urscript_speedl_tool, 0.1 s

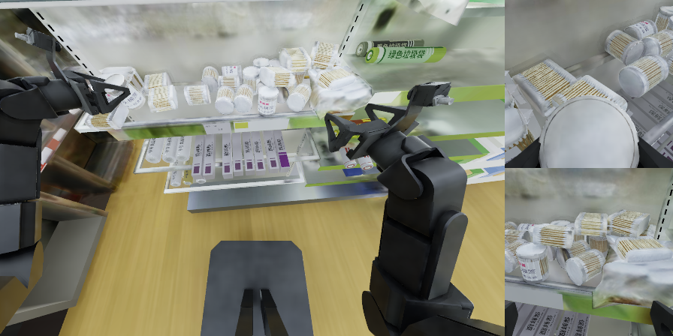R 207 220 260, -29 8 95, 96 0 29, 99. L -351 235 375, 47 36 81, 87 -1 -50, 56. Base. Camera 343, 0 87 50, 100 0 0

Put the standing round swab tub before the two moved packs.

speedl(in_tool([0.000, 0.000, 0.000, 0.00, 0.00, 0.00]), a=5) # right
rq_move(2) # right
speedl(in_tool([-0.069, -0.008, -0.016, 0.04, -0.31, 0.02]), a=5) # left
rq_move(216) # left
set_base([0.000, 0.000, 0.00])
